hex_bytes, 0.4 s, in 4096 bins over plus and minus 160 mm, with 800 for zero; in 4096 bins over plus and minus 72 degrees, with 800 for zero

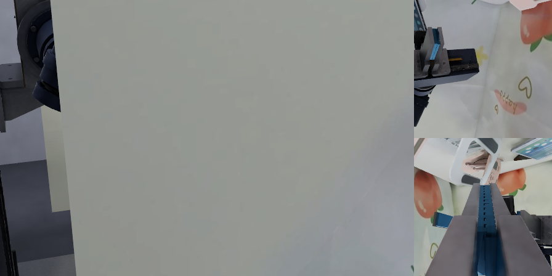R 203 581 1484, -20 45 87, -97 -22 -11, 0. L 201 573 1580, 49 27 -83, 82 20 54, 92. Camera 742, 0 37 93, 100 0 0

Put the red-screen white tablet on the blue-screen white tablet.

BF8A60B6988FA26748FFF800800800800800800000
